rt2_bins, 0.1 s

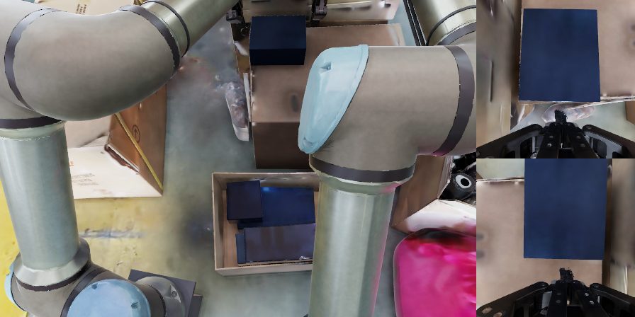R 782 -28 440, 0 3 -100, 99 12 1, 2. L 758 174 436, 3 -20 -98, -99 -12 0, 0. Camera 81 -4 1058, 39 16 -91, 18 -98 -9

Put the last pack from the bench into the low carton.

0 128 127 122 128 128 128 249 128 128 123 128 128 128 255
